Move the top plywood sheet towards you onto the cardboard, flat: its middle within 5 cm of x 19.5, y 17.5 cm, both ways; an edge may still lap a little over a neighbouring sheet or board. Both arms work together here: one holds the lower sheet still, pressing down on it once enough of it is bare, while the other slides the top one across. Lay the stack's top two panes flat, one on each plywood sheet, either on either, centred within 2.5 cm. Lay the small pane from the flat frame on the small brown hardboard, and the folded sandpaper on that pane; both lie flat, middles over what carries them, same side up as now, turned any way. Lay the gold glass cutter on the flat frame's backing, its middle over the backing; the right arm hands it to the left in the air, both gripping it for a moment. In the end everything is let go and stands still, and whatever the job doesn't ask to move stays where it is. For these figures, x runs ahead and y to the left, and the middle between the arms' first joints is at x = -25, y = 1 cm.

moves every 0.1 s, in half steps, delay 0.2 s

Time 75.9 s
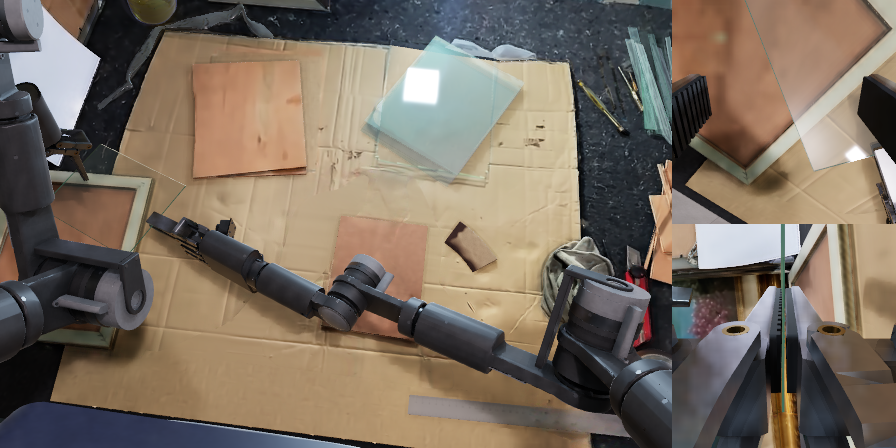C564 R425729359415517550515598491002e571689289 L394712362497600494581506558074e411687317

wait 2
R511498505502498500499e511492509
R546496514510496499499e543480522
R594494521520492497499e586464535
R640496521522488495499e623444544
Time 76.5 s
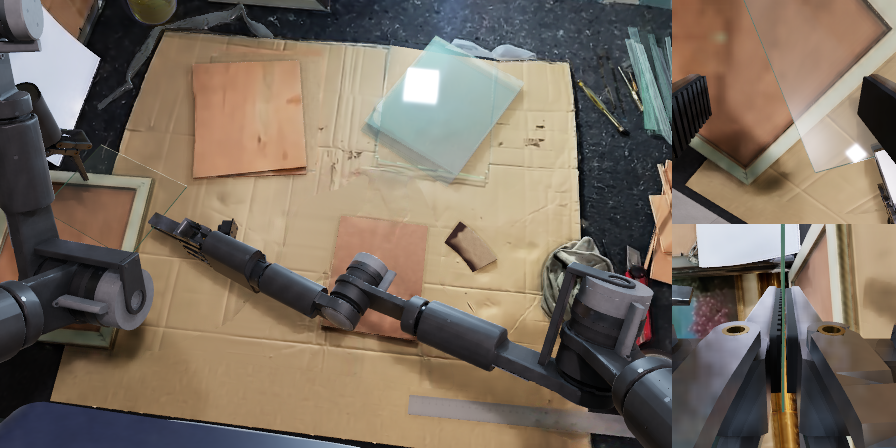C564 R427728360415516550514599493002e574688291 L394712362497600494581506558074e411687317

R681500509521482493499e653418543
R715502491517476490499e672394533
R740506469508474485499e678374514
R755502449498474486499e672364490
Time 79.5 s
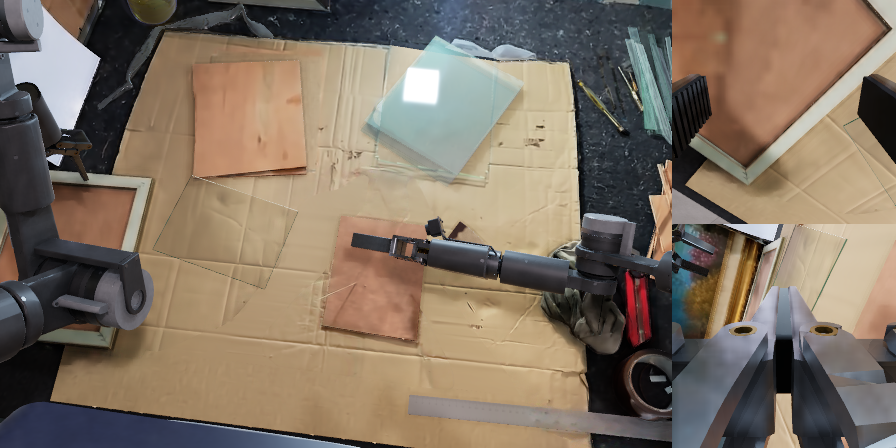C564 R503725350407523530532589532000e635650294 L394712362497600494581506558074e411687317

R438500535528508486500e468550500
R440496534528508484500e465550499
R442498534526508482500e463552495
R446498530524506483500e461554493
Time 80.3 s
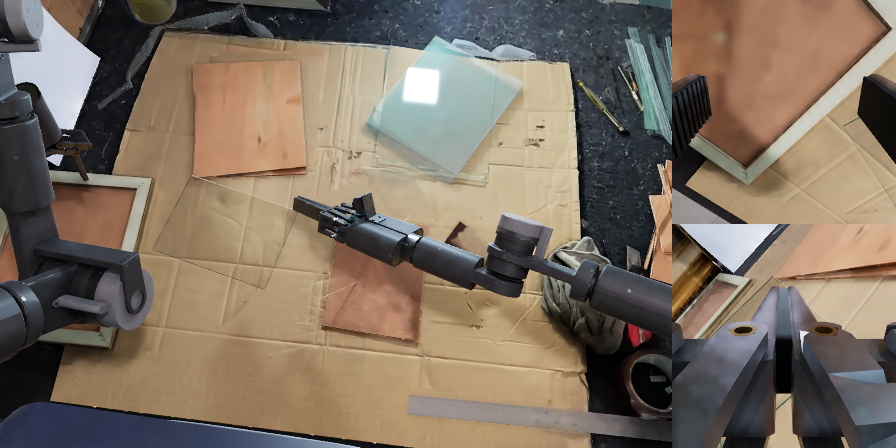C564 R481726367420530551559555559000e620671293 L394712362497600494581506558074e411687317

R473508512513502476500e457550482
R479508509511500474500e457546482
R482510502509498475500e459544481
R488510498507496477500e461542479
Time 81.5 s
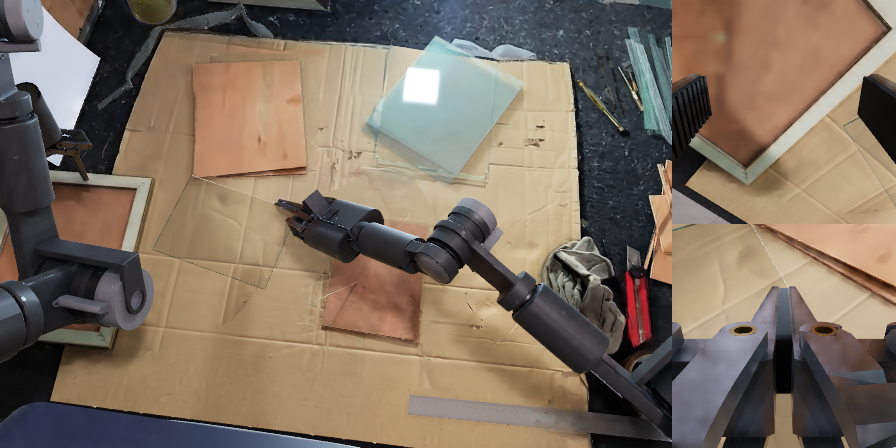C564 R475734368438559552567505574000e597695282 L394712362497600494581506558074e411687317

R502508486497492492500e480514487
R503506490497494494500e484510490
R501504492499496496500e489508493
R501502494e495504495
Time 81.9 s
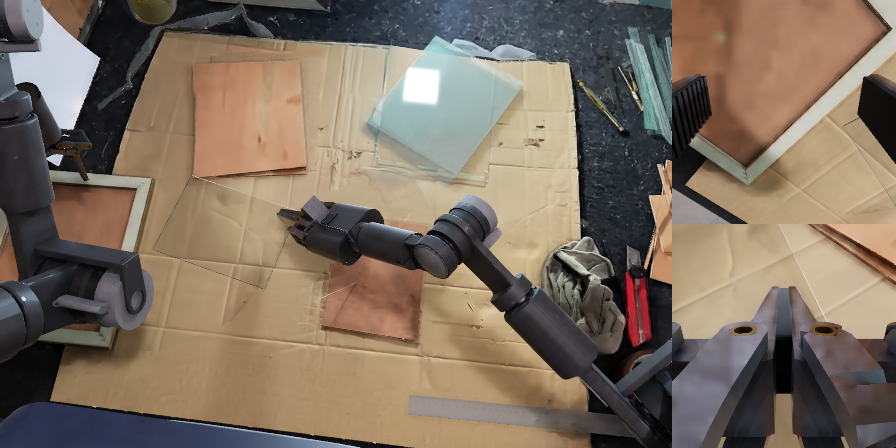C564 R476736364440564548562500578000e593699279 L394712362497600494581506558074e411687317

R499500496e498502498
hold
hold
hold
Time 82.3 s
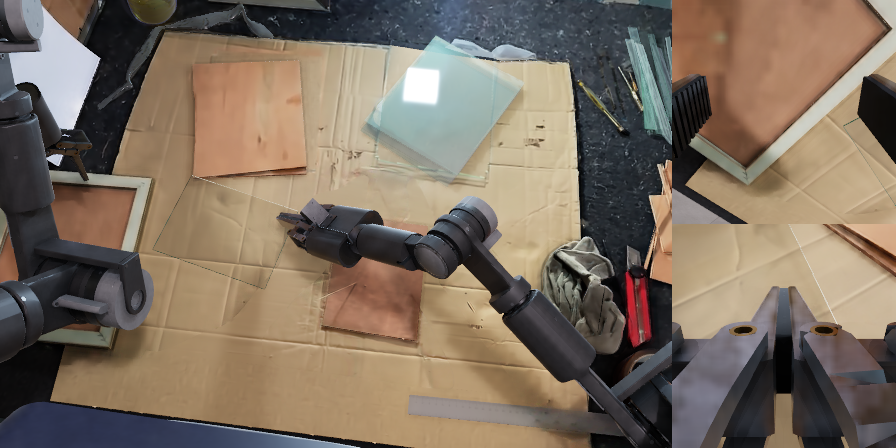C564 R476736363440565547561500579000e592700278 L394712362497600494581506558074e411688316

hold
L505508503500504498500e497504496
L520528511503518490500e496512488
L541550519505534479500e495524478
L563566518506542471500e492532469
L581572515509546464500e489536463
L590568510511546460500e488538459
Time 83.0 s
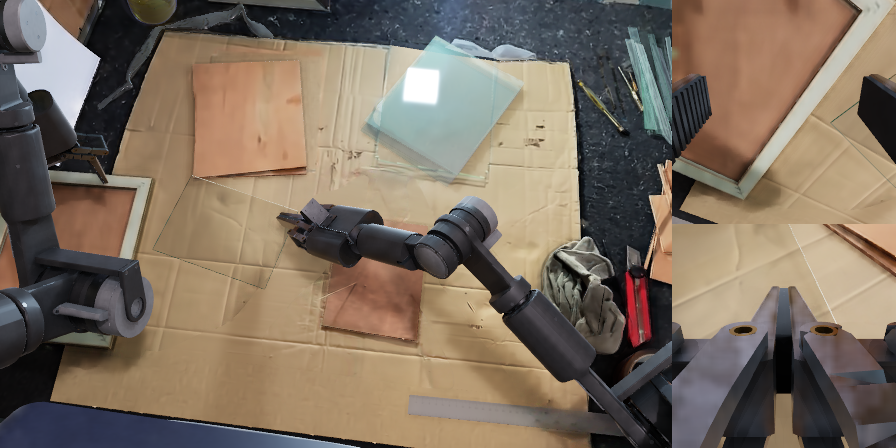C564 R476736363440565547561500579000e592700278 L401720366508600497591494541074e410691313

L591558502512540458500e490534459
L584542494513532462500e491530461
L568528493510524470500e492524469
L540516495506514483500e494514483
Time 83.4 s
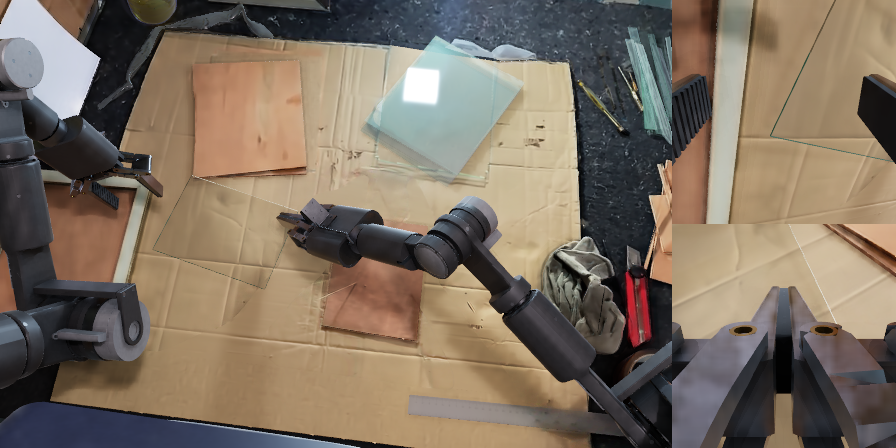C564 R476736363440565547561500579000e592700278 L421732369537593499593463507074e408698306

L512506496501504494500e497504494
hold
hold
hold
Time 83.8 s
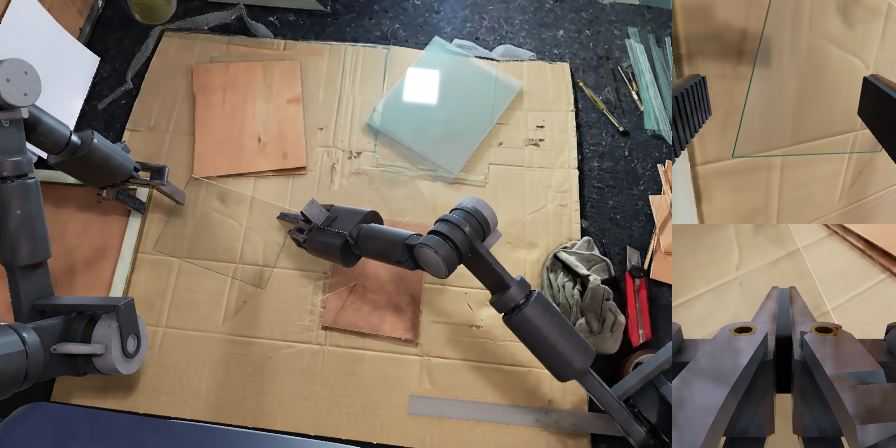C564 R476736363440565547561500579000e592700278 L428735368547588499588453497074e407701302

hold
R496508503 L498504498500500500483
R493516505 L494508499500500500483
R494514503 L494506499500500500488
R494510503502498502500 L494506499500500500486e471510496
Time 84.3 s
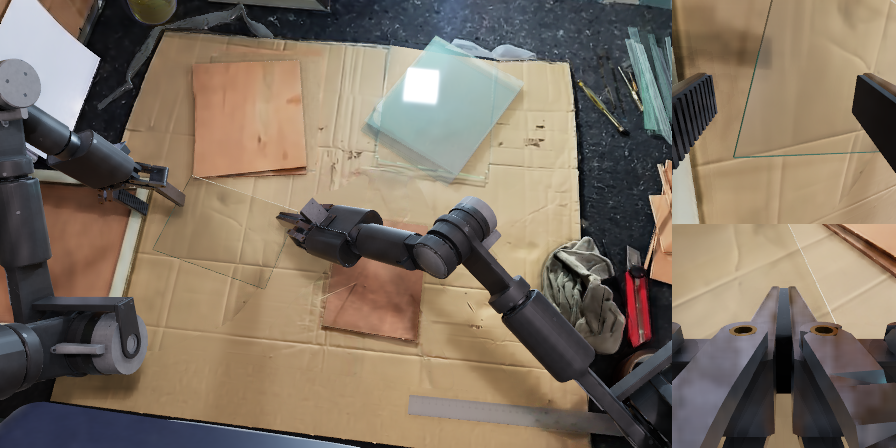C564 R475737364440565547561500579000e591700277 L428735368547588499588453497062e407701302

R493512505 L494506501500500500486e465510495
R495516505 L488510500500500502490
R496508503 L494506499
R498506500 L498504498500500500485
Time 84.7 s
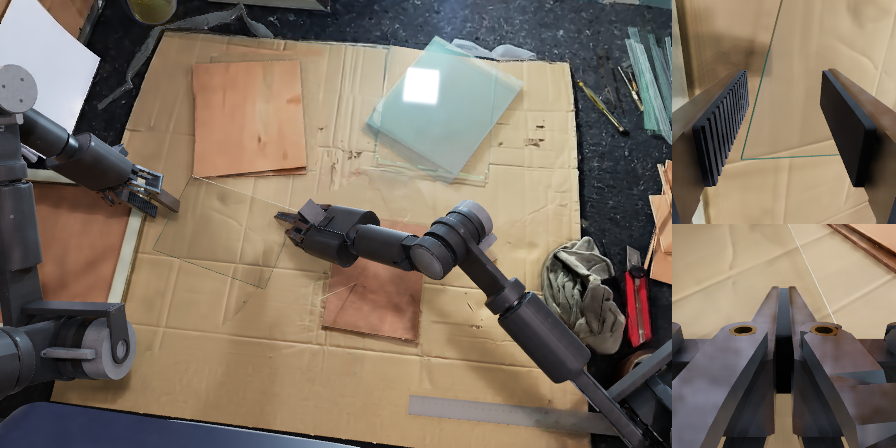C564 R474739365439564547561499579000e590700277 L427737368547588499588453497039e403702301

R498510500 L496506499500500500485e475506497
R500512500 L494506499498500500489e469508496
R500508500 L492506499
R500504500 L498506500
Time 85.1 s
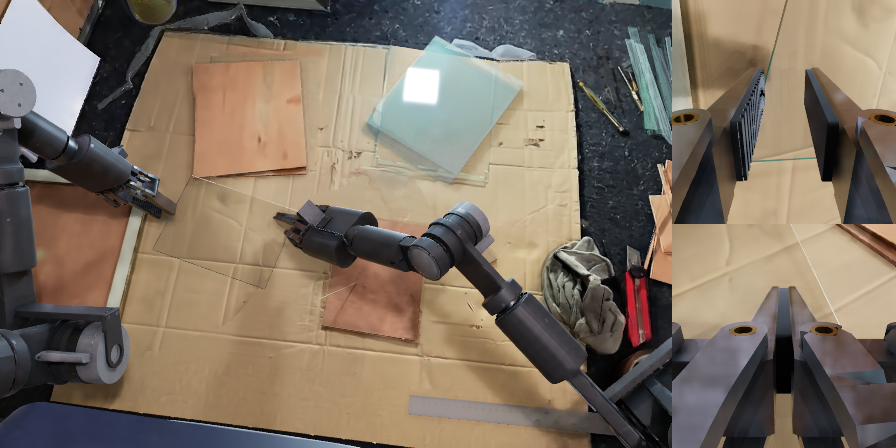C564 R474741366439564547561499579000e590700277 L427737368548588499588452497022e400703300

R500504498 L500508500
R502504498 L502508500
R502504498 L502506500e481506495
L502506500e477506493
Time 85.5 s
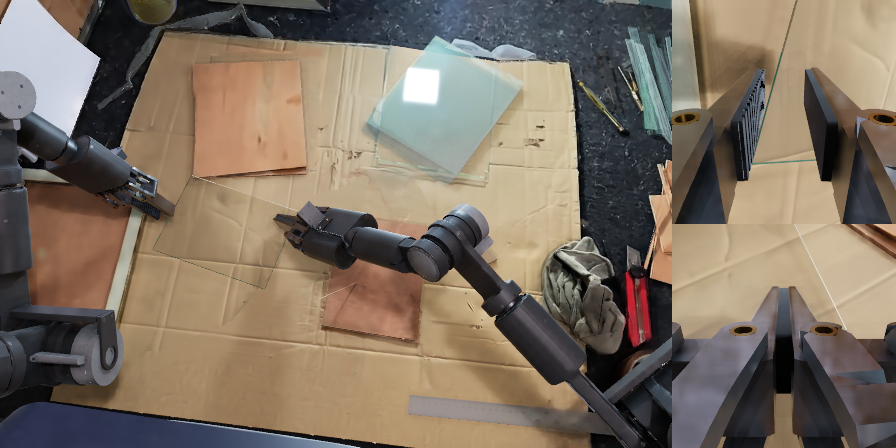C564 R474742365439564547561499579000e590701276 L426739368547588499588453497022e398704300

R500502500 L496508499
R502504500 L498506498
L502506500
hold
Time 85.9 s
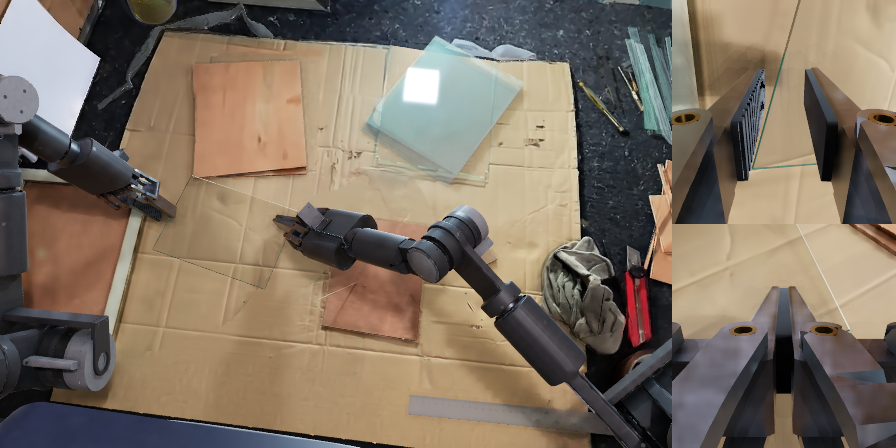C564 R473742365439564547561499579000e590701276 L426740368547588499588453497022e395705299

L500502498
L500504500e483504496
L500504500e481504495
L494506499
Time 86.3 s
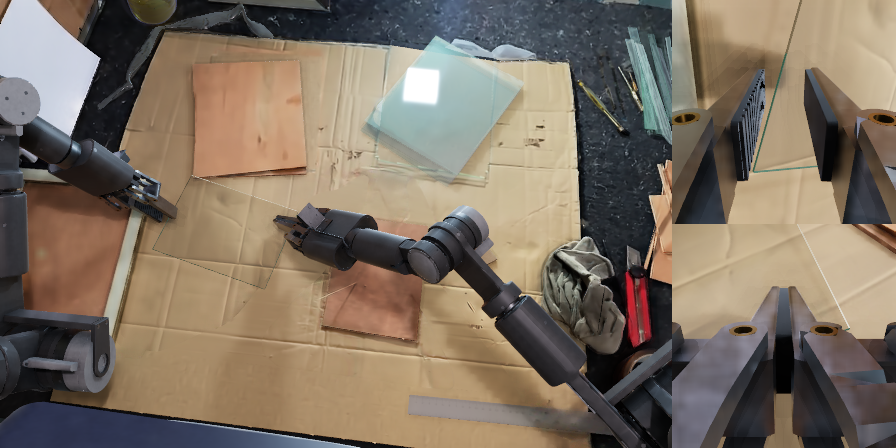C564 R474742365439564547561499579000e590701276 L427741368547588499588453497022e395705299

L498506500
L500506500
L500504498
L498504500
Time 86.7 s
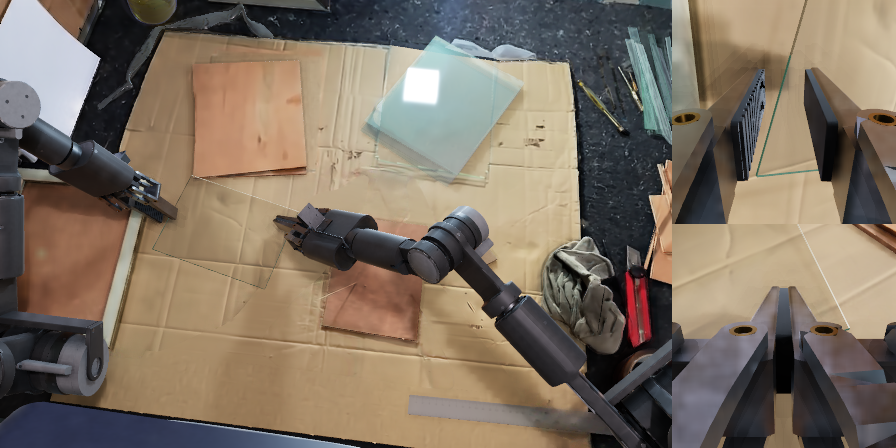C564 R474742365439564547561499579000e590701276 L426742368547588499588453497022e393705299

hold
Le490502497
Le492502497
hold
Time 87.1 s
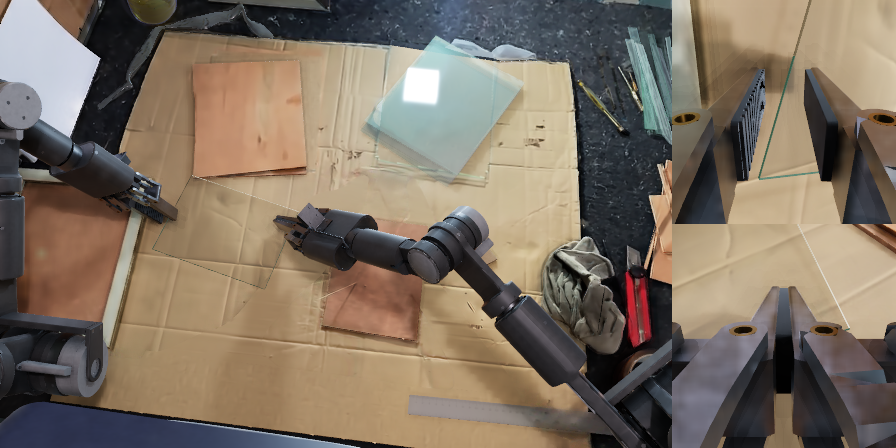C564 R474742365439564547561499579000e590701276 L426742368547588499588453497022e392706298

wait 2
L506502499
R500502500 L514504498
L516502498
L516500500
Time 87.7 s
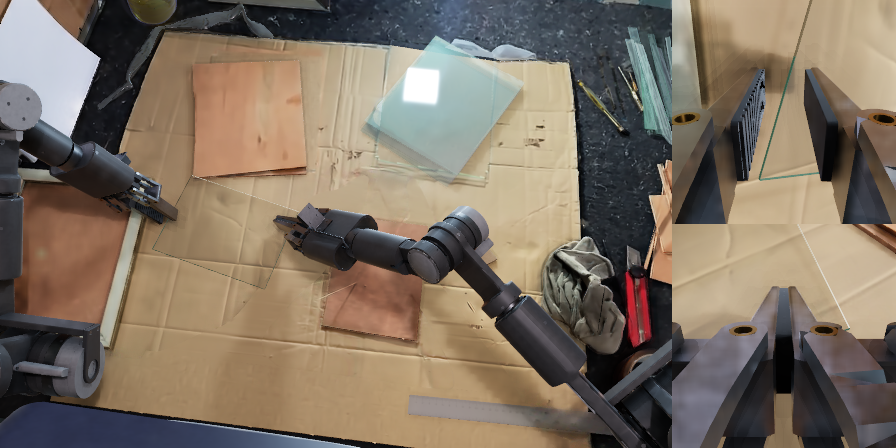C564 R474742365439564547561499579000e590701276 L426742368547588499588453497022e391706298

L512494498501500490500
L506488497500500482500
L498492500498500488500e481502497
L496494503500500484500e477502495
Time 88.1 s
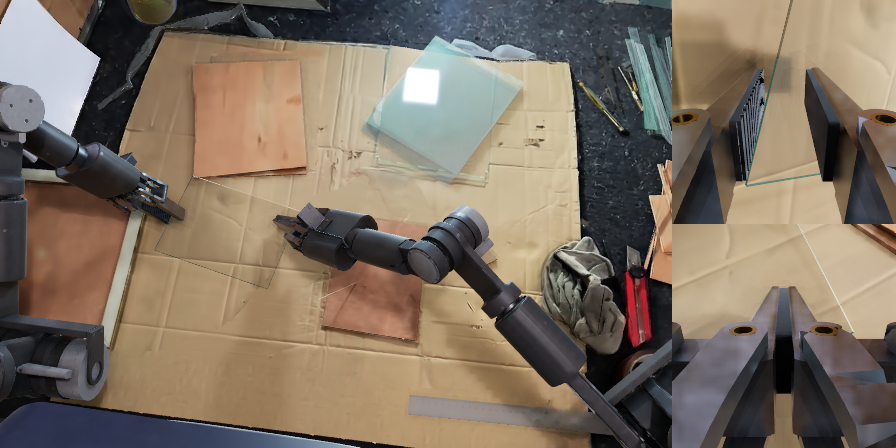C564 R473742365439563547561499579000e590701276 L429742368550587499587450497022e393706298

L496492501498500474500
L494490501498498470500
L494490501498498472500
L494496501498498484500
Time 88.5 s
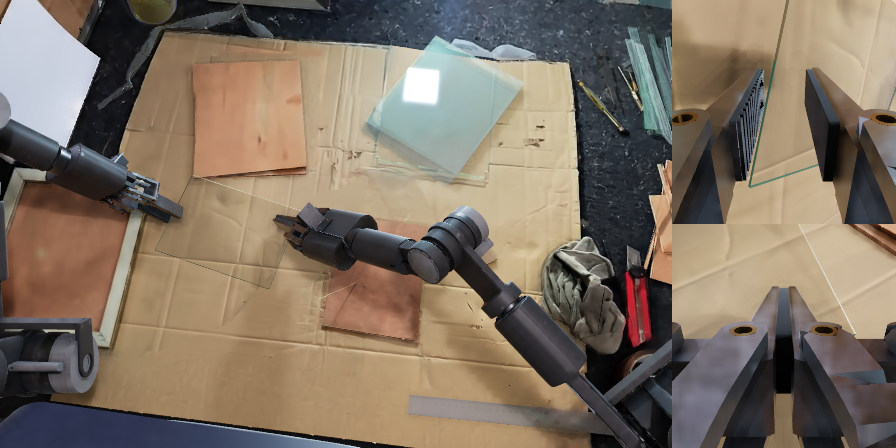C564 R473742365439563547561499579000e590701276 L430740367564577498576436496022e389706297

L496496503499498480500
L498492500500498468500
L494494501497498466500
L494494501498500468500
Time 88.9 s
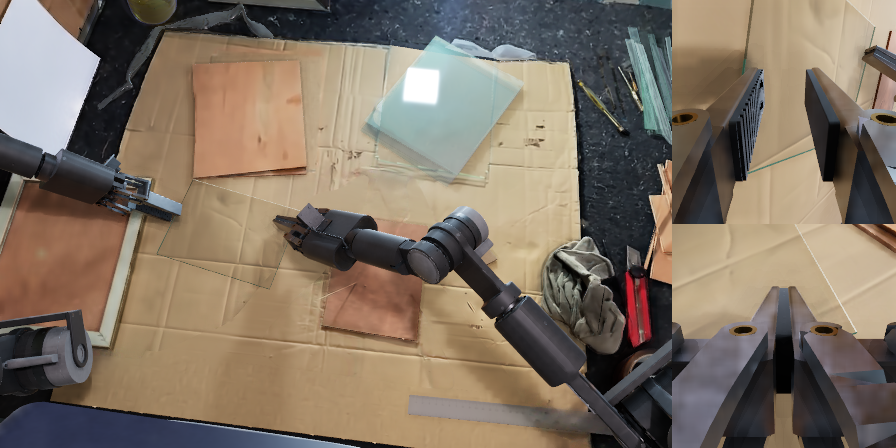C564 R473742365439563547561500579000e590701276 L430738367578563498563422497023e387707296

L494496501497498480500
L498500502499498492500
L504500501
L504500499
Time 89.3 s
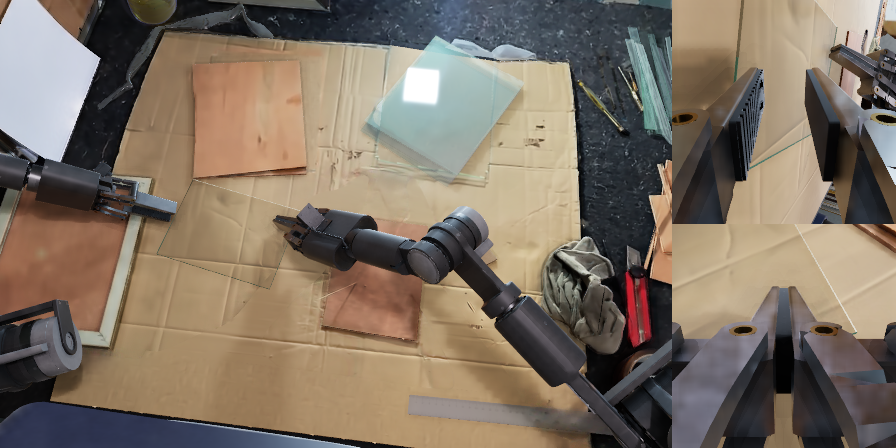C564 R473742365439563547561500579000e590701276 L429737367588547498547412498023e384707295

L504500499
L506500499500500498500
L506500499
L504498501
L504498501
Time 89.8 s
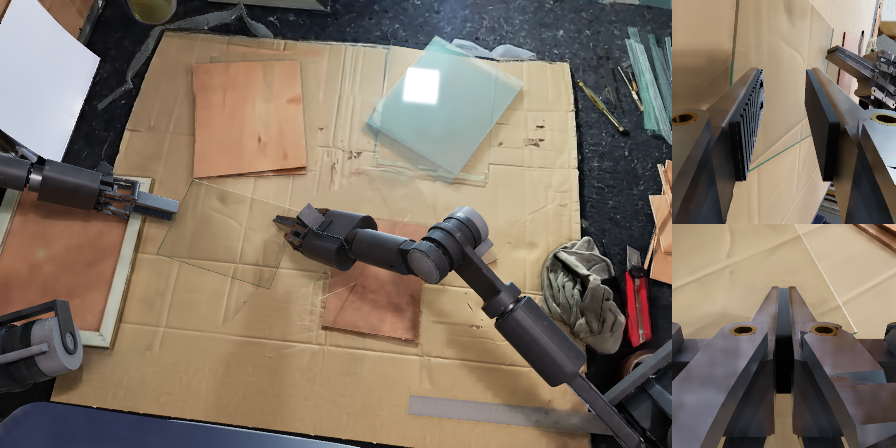C564 R473742365439563547561500579000e590701276 L430737367589546498546411498023e384707295

L506500499500500498500
L506500499
L504500501500500498500
L504500501
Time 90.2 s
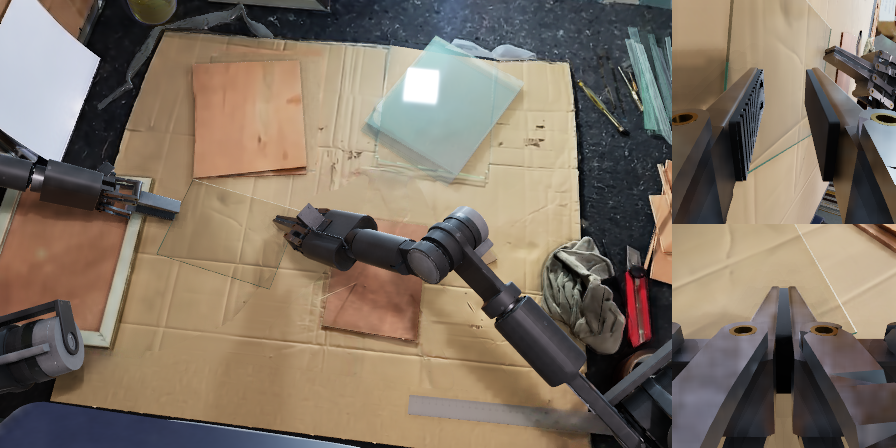C564 R473742365439563547561500579000e590701276 L431737367589545498545411498023e385707295

hold
hold
hold
hold
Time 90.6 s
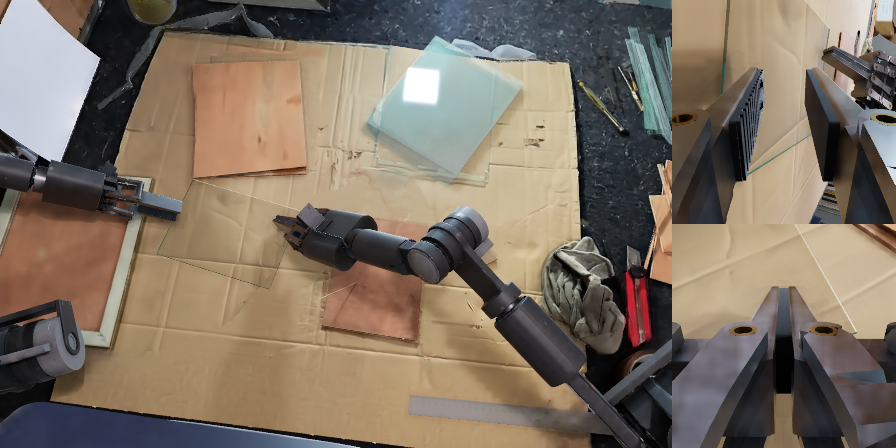C564 R473742365439563547561500579000e590701276 L432737367589545498545411498023e385707295

R498488498500500500514
R496476501500498500506
R496476503500498502505
R486486504500490502506
R474496504500482502509
R473498506503480504508
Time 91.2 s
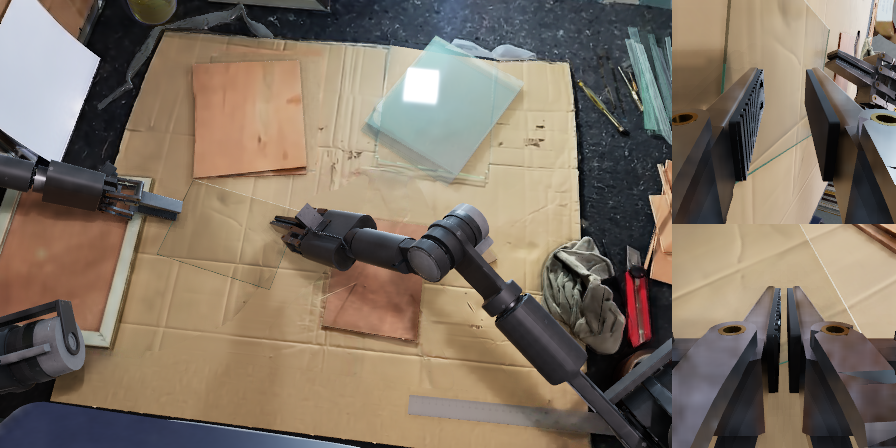C564 R472740364437564545559501581004e590700277 L432737367589545498545411498023e385707295

R480500505503486504500
R482502504500486502514
R474500504500482502514
R473500506501482504510
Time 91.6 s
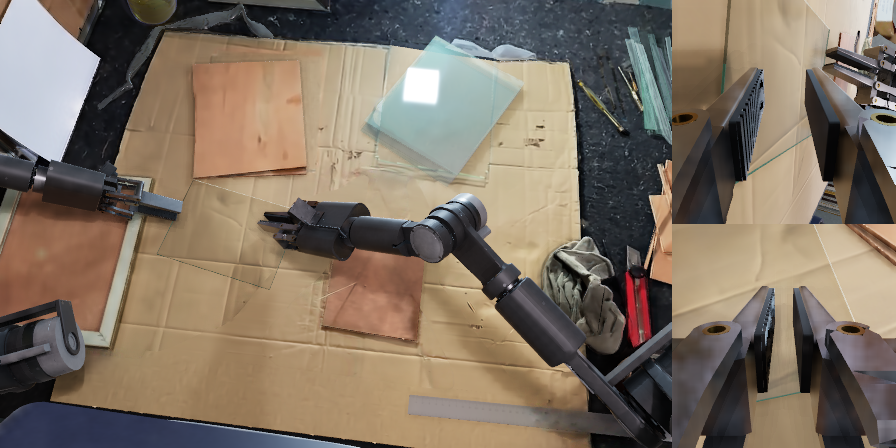C564 R467740364430562537547500588012e589697281 L432737367589545498545411498023e385707295

R478500505501484504500
R478500505501486504513
R475498506501482504513
R472500504500480502509
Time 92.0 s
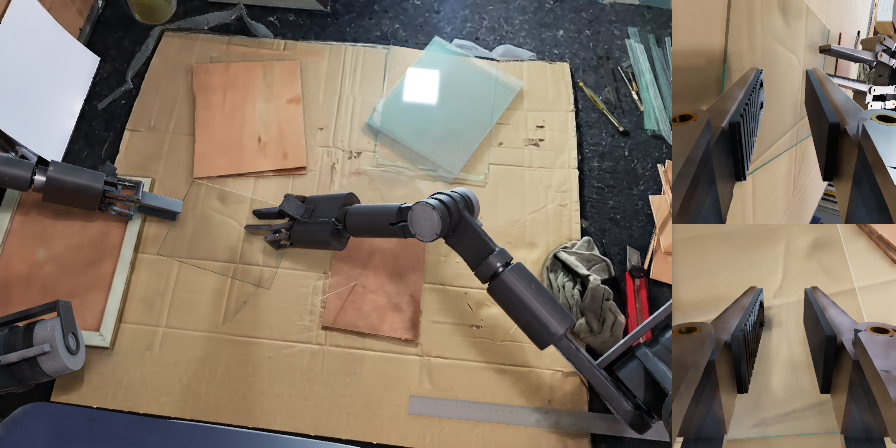C564 R462741365425560528535500594024e585694285 L432737367589545498545411498023e385707295

R477498507500486502500
R475496506501486504513
R472498504501482504513
R470500504501482504509
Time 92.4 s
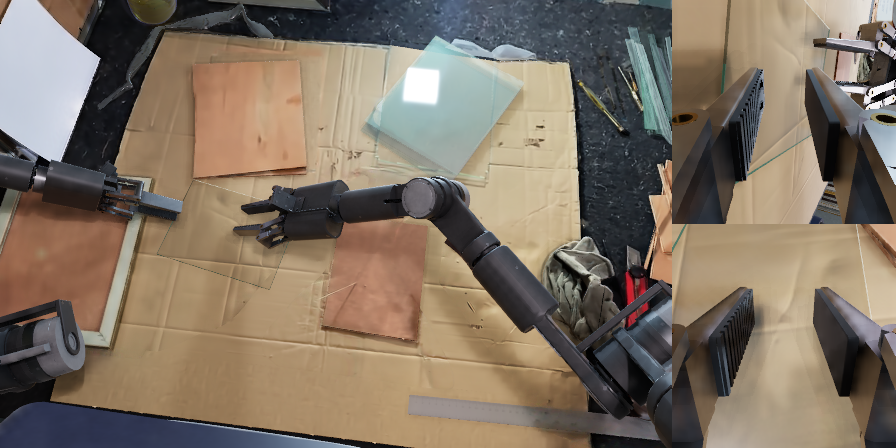C564 R457741365420558518521500598035e579691289 L432737367589545498545411498023e385707295

R476498505501486504500
R488506504
R496512503
R498518500
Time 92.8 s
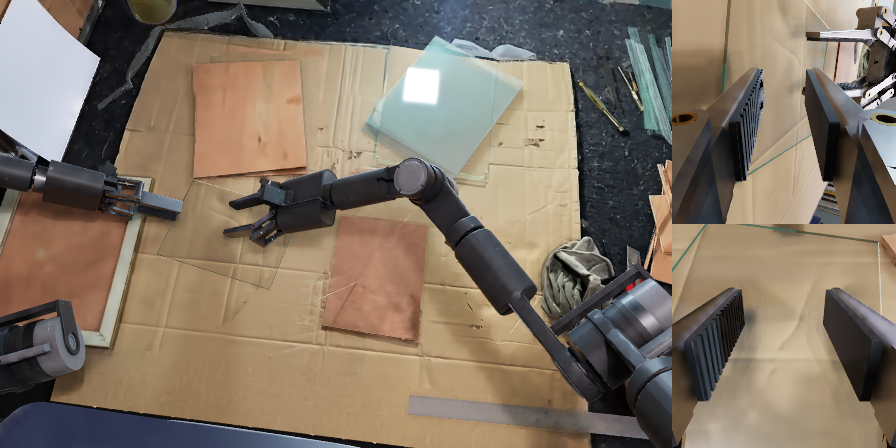C564 R452742366417556509510499600045e570687293 L432737367589545498545411498023e385707295

R498518500
R499510496
R499506494
R499504490500502498500
